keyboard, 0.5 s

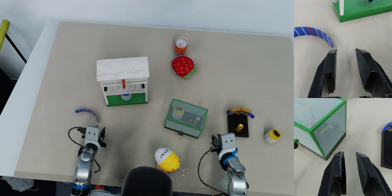R 279 978 304, -18 48 86, 98 0 21, 21. L -189 1018 352, 16 46 87, 98 3 -19, 27. Camera 1058, 1 90 44, 100 -1 0

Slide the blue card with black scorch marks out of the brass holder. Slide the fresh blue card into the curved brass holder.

R> d33 f2 w55 k5 e31 j1 x1 L> a5 f5 w17 k2 q21 l2 x1
